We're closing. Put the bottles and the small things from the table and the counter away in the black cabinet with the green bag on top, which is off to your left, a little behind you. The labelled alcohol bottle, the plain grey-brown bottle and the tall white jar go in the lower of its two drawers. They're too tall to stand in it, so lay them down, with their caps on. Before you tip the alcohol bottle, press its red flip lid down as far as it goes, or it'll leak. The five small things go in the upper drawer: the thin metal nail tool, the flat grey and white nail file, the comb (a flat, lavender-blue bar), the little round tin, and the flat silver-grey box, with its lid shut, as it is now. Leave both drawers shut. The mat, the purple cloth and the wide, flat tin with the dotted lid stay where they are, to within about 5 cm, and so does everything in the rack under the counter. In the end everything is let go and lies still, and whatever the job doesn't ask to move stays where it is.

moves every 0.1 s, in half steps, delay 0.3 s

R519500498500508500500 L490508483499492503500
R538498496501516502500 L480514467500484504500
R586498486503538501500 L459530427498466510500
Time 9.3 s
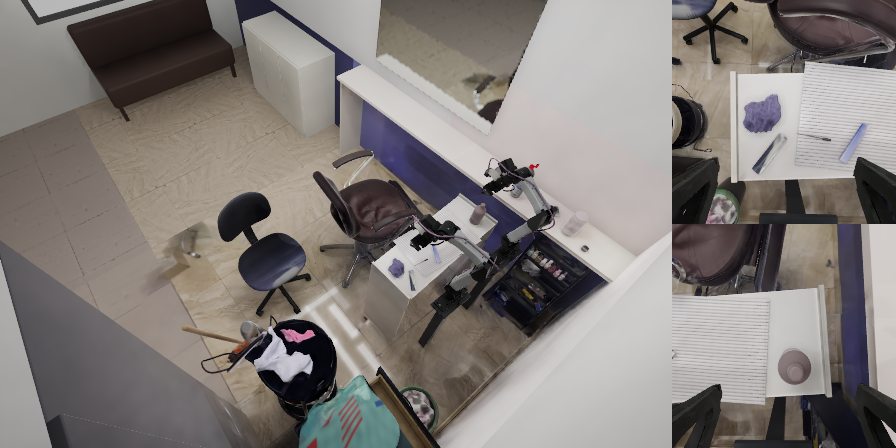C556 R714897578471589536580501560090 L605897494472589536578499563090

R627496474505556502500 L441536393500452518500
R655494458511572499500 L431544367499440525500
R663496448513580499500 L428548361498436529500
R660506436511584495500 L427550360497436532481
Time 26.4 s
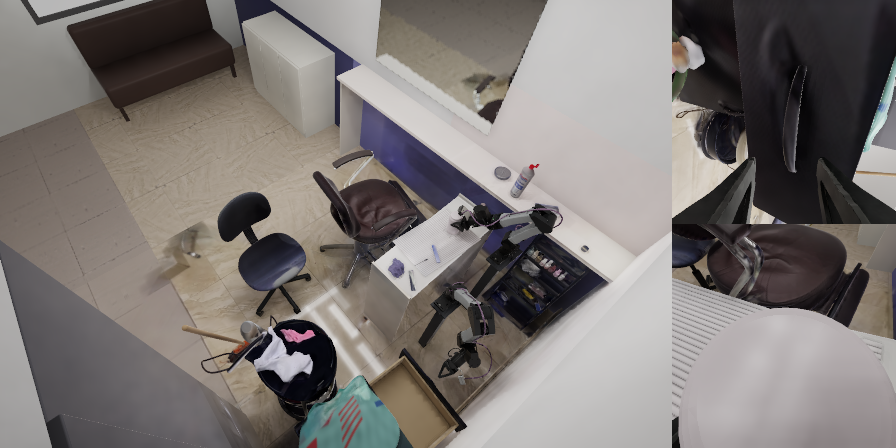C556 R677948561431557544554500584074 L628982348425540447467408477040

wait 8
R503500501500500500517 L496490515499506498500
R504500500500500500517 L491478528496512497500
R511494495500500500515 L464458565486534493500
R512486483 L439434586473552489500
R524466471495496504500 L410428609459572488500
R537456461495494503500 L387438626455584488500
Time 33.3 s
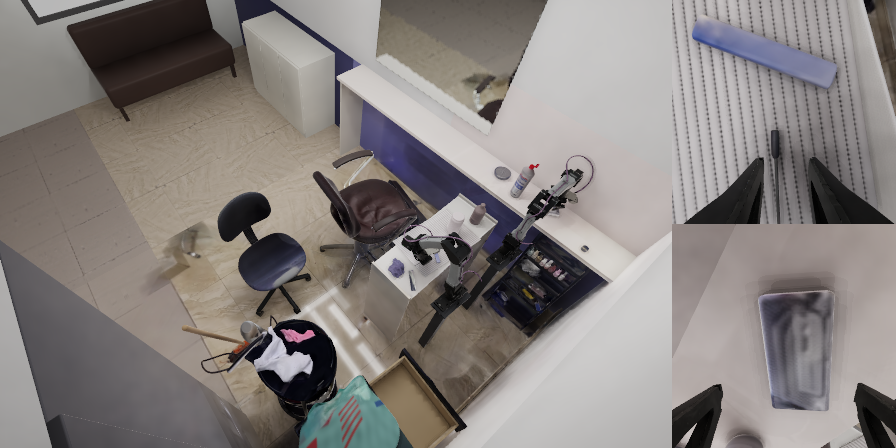C556 R812916568512599510475512404089 L632966503542589519544498410029

L505512511506494499500
L506506508504496498500
L507506506
L509506505
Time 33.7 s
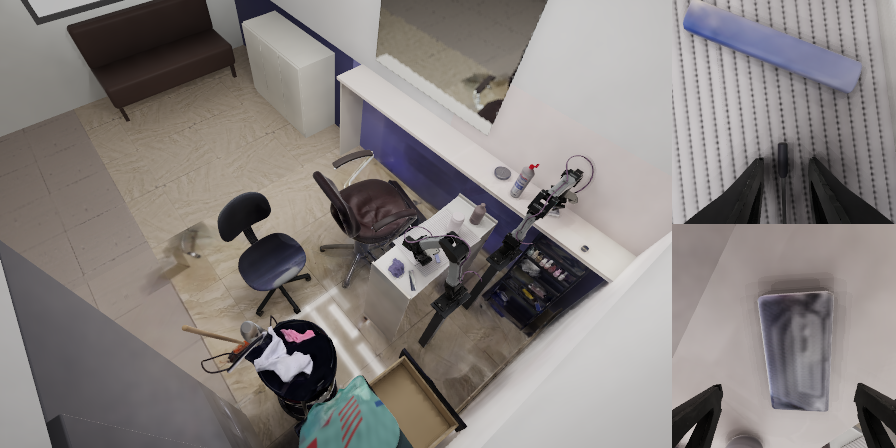C556 R812916568512599509475512404089 L632971505540589521546500411029

L509504505
L508504503
L508504503
L508504503
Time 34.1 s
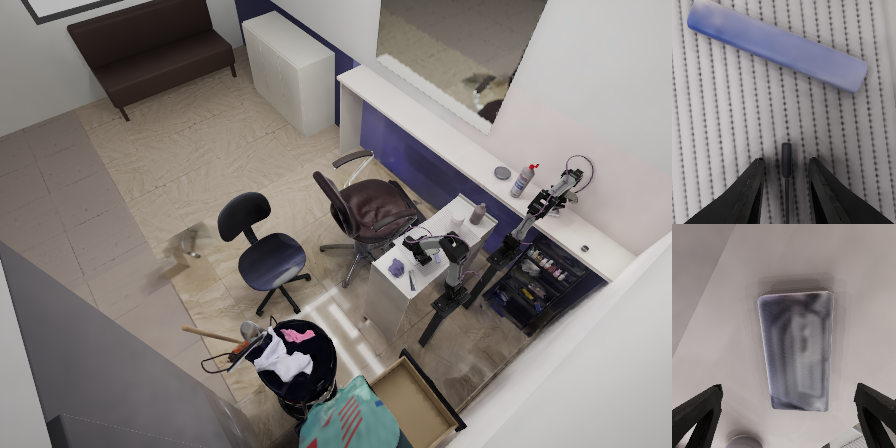C556 R812916568512599509475512404089 L632971506539589521546500411029

L508504503504500498472
L508504503504500498472
L508504498501500497488
L508504498
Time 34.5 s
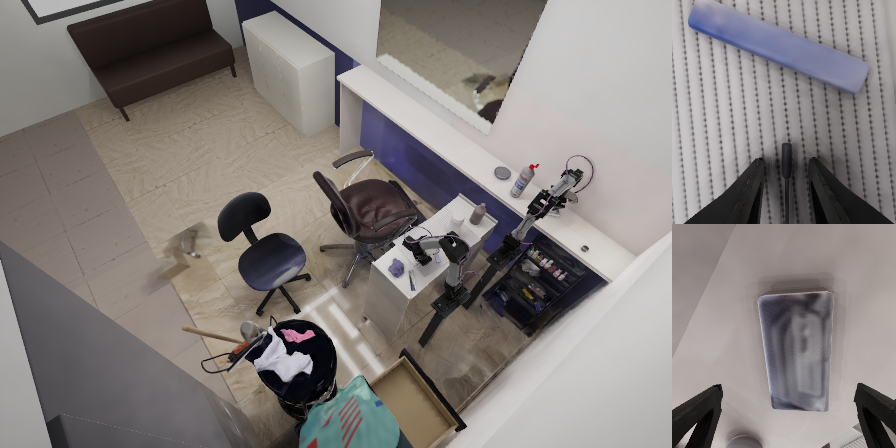C556 R812916568512599509475512404089 L632971506539589522547501412012

L508504498
L508504498
L506504499
L508504498
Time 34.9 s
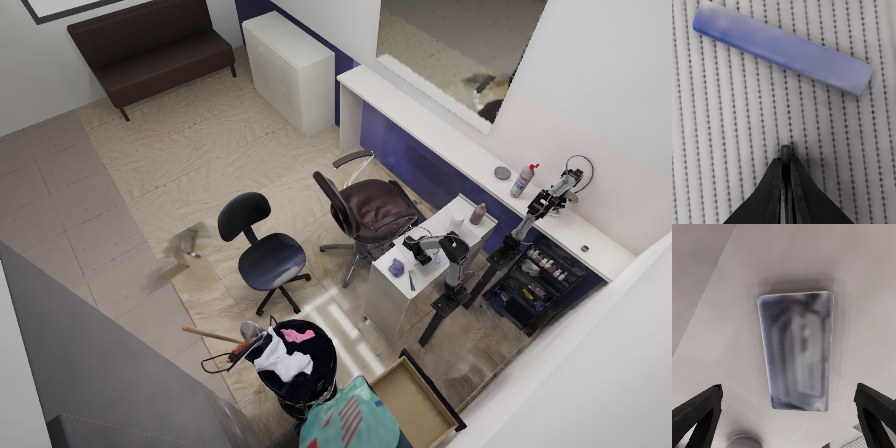C556 R812916568512599509475512404089 L632971506539589522547501412006

L508504498
L508504498
L506504499
L508504498
L508504498
L508504498
L508492498
L508480498
L493448486496492497496
L481416474495484498496
L441402441487460500496
L410404412478440499496
L395434375470424497496
L394456355463418493496
L400470344464414495496
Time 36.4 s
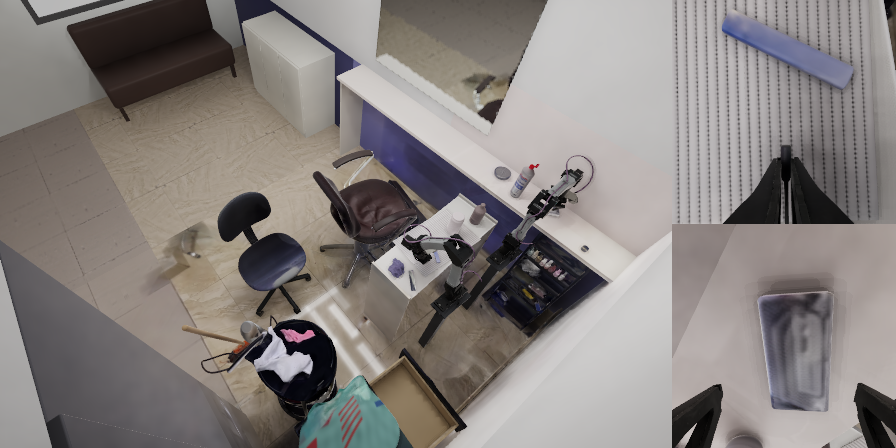C556 R812916568512599509475512404089 L627961503537589526557500418006

L400474344465414496496
L404480342469414499496
L407484340470414501496
L412492336472414502496
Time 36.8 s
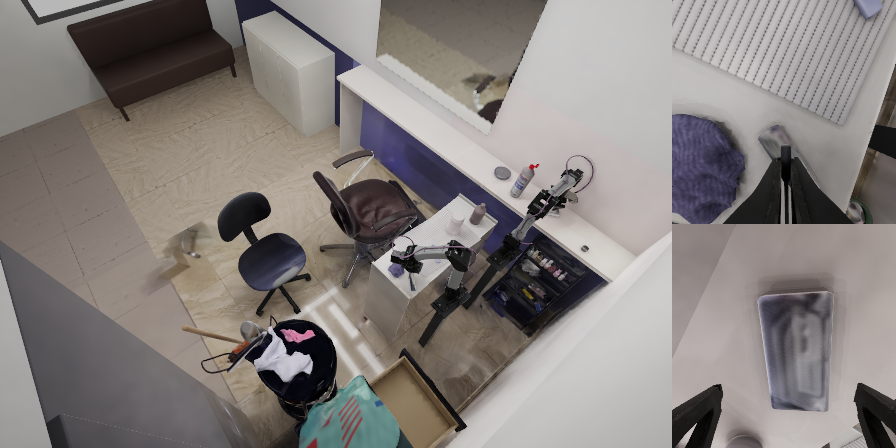C556 R812916568512599509475512404089 L608956482526592529588489454006

L415494332475414503496
L416494330477416507496
L415494328478416510496
L417494324478418515496
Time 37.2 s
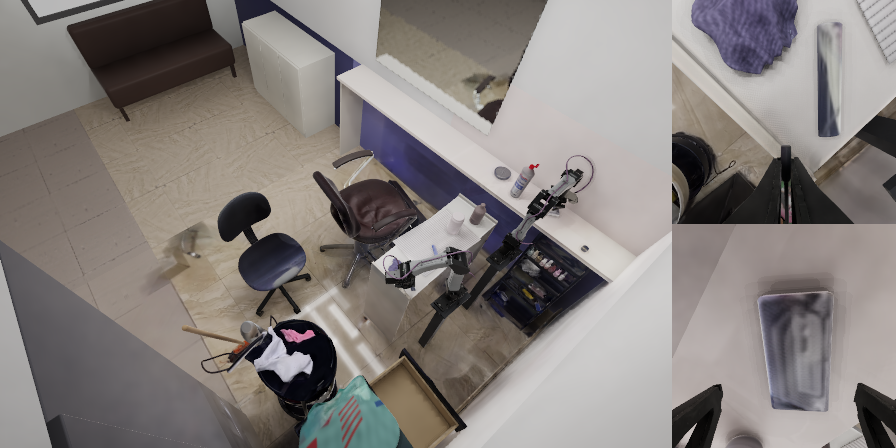C556 R812916568512599509475512404089 L592954457512596527599487501006

L420494321479420516496
L427496316480420518496
L429496312481420520496
L437496309482420522496
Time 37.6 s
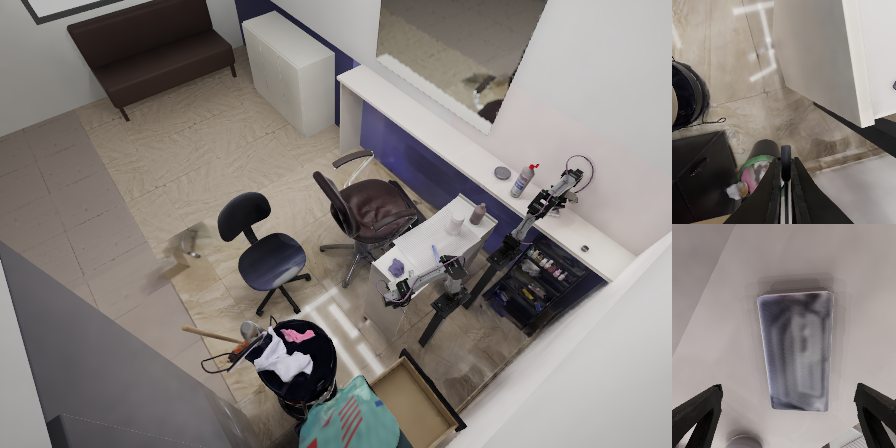C556 R812917568512599509475512404089 L580955431498598521589492546006

L442496306482420524496
L453498301485420525496
L463500299486420527496
L475504297488420526496
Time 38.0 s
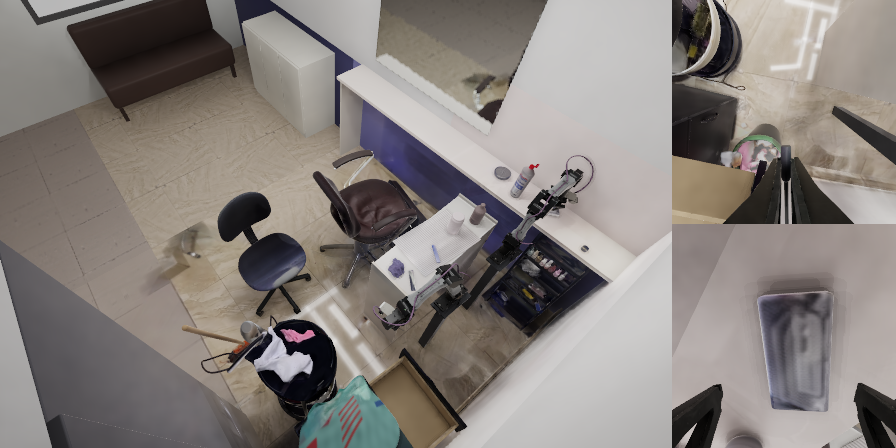C556 R812917568512599509475512404089 L570956404483598511563502578006

L486508297489418527496
L500514299491418528496
L513520302491418528496
L531528308496418529496
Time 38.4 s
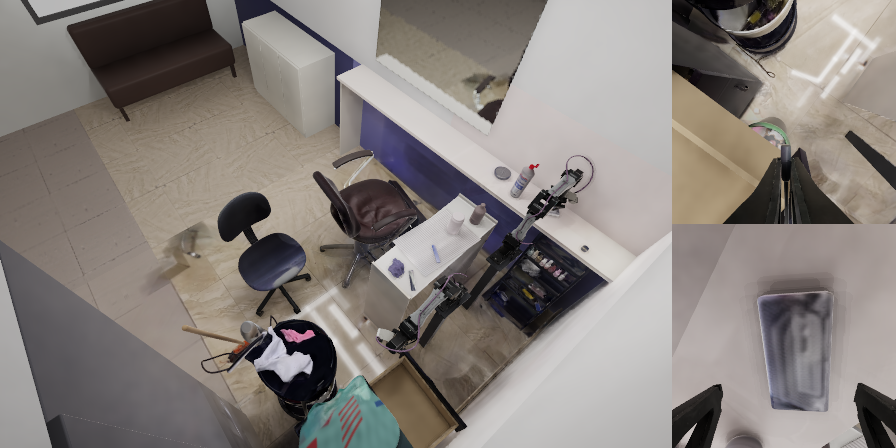C556 R812917568512599509475512404089 L567960375472596499526509596006

L543534314498418528496
L561544330499420527496
L573552340501422526496
L568566371499434522496
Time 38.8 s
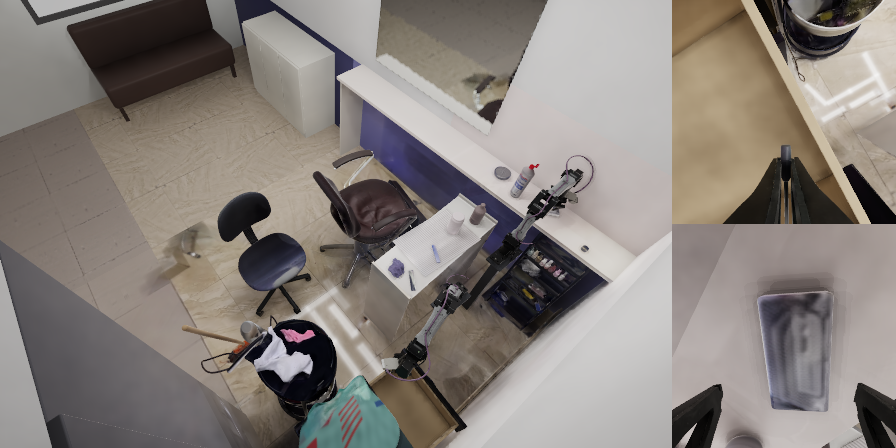C556 R812917568512599509475512404089 L573969344466593485479508597006

L557574391498446519496
L530572426493466514496
L508564446490480511496
L489542459486490509496
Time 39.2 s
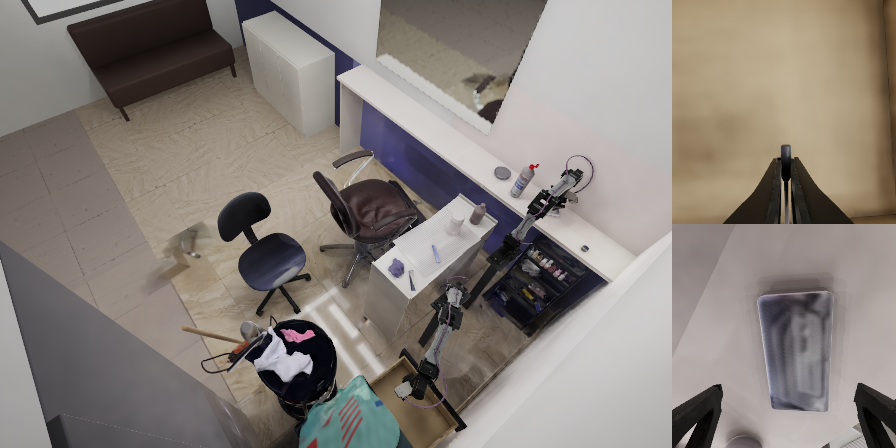C556 R812917568512599509475512404089 L587984326467592478445500583006

L487528462486494509496
L490512465486496507496
L491504467487498506496
L493494470488498503496
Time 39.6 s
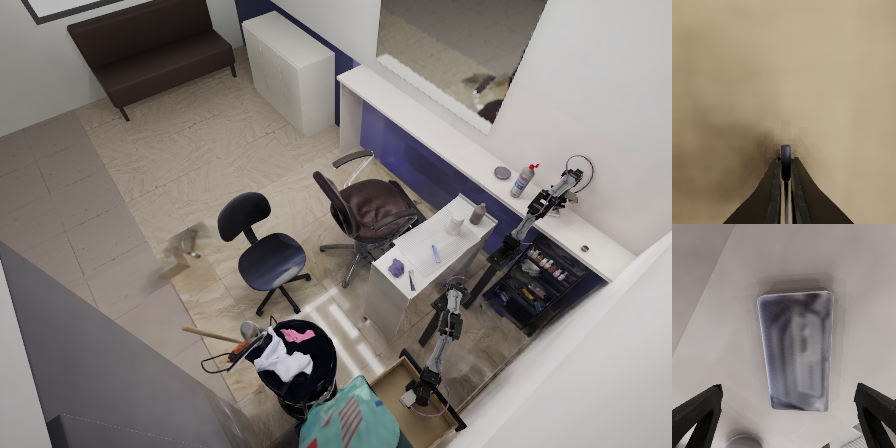C556 R812917568512599509475512404089 L589996324466591476438498579006

L494494474490498502496
L497494475490498502496
L497494475490498502496
L497494475490498502496
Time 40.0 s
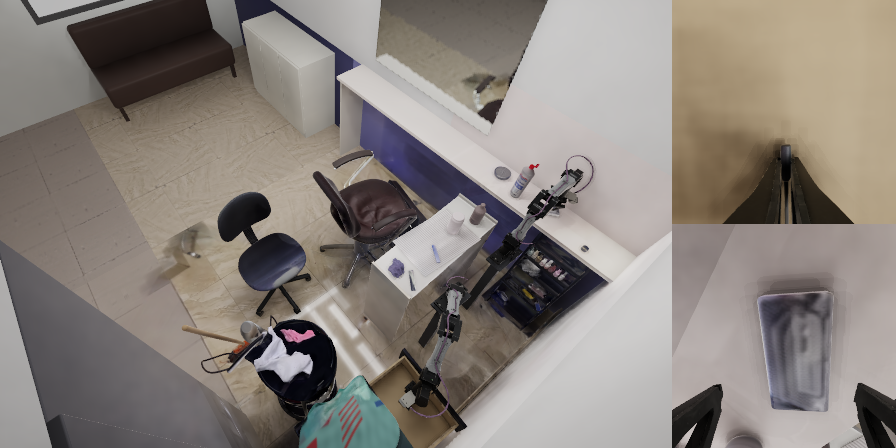C556 R812917568512599509475512404089 L588997323465590475438498579006

L498494477492498502496
L499494478492498502496
L499494485494498501496
L501496488
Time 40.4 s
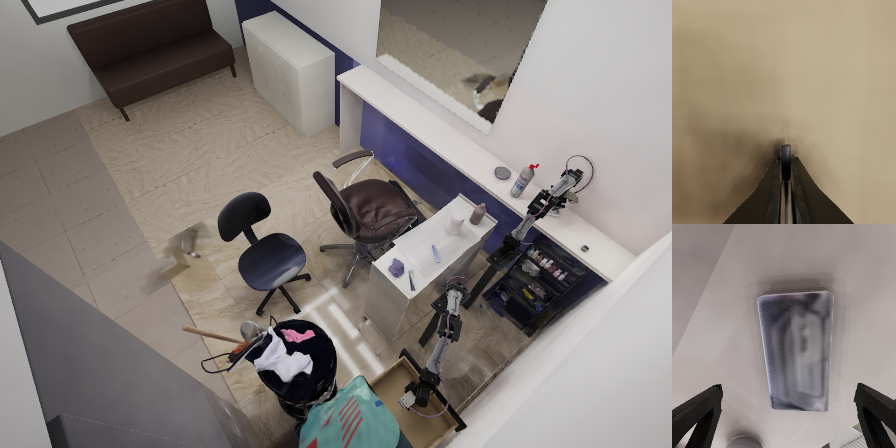C556 R812917568512599509475512404089 L588997322465590474438498579006

L501496493
L502498495
L503498496
hold
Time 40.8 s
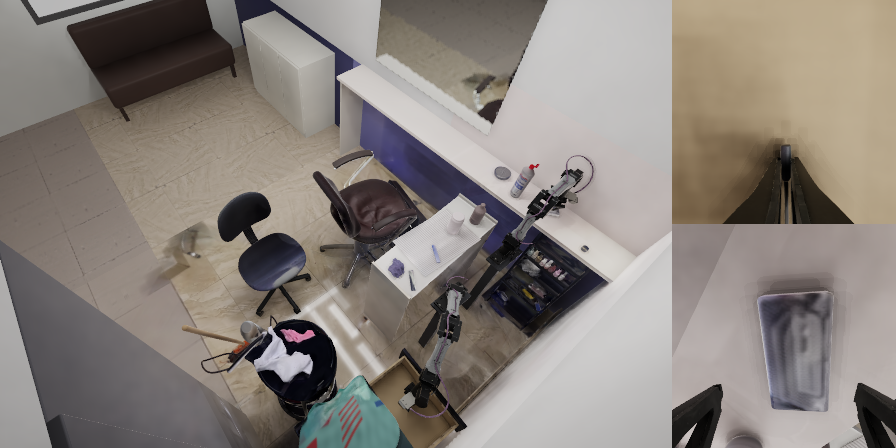C556 R812917568512599509475512404089 L587996320464589472438500579006

hold
hold
hold
L500498500500500500516
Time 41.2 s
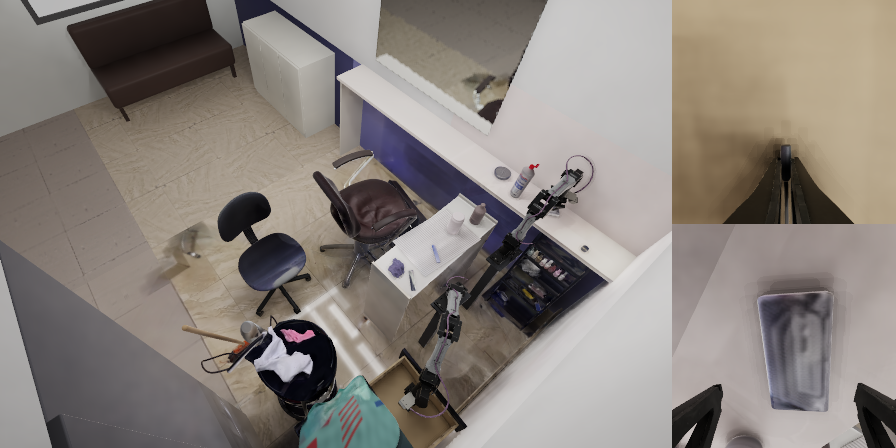C556 R812917568512599509475512404089 L587996320464589471438500578006

L500496500500500500516
L498482496500500500513
L495470494
L499442498
L505418506
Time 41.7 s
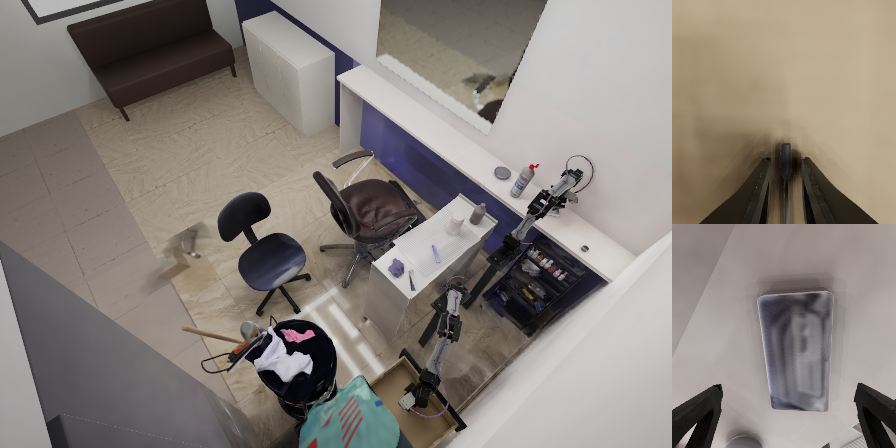C556 R812917568512599509475512404089 L587996320464589471438501578020

L505382535504504494500
L498342556501510493500
L484336598500518487500
L470354633504526480500
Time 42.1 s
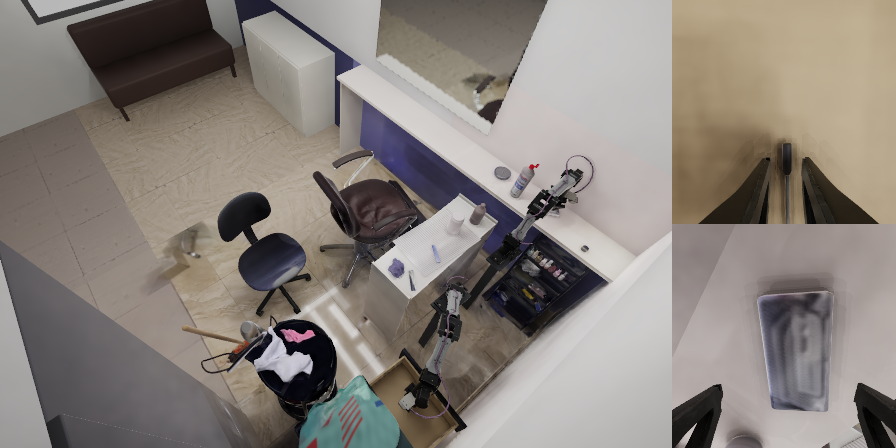C556 R812917568512599509475512404089 L587993320465589472438500578020

L463398670508534474526
L467432688512538468526
L482454696511538466514
L491458692509538467500
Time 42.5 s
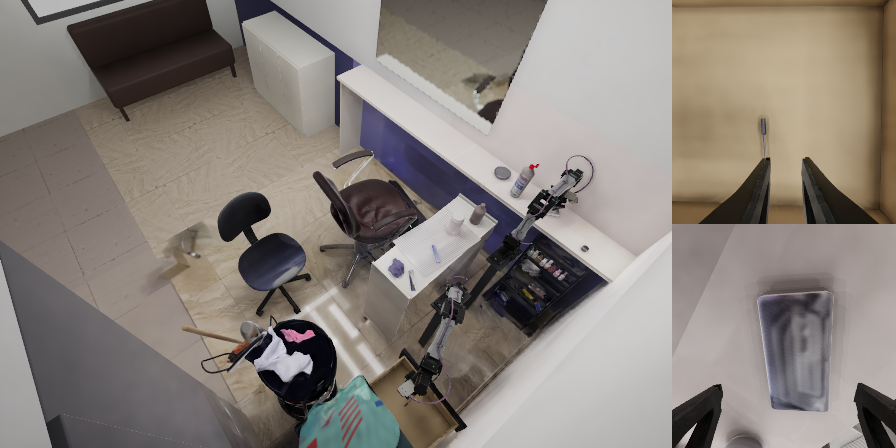C556 R812917568512599509475512404089 L583969332467590473444504583026

L503456689503540470500
L508456686502540471500
L519460686501542473500
L527466684499542474500
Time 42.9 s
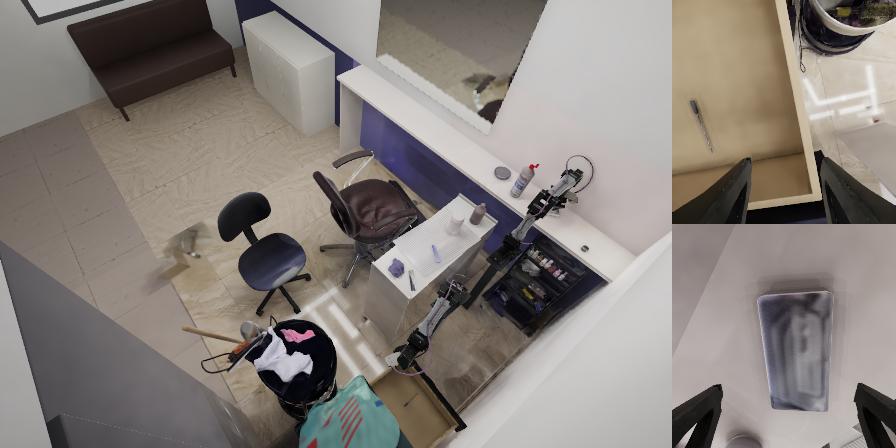C556 R812917568512599509475512404089 L576962362476596484464507593046

L542472684499544474500
L550476682498544477500
L562480679497546479500
L572484676498546481500
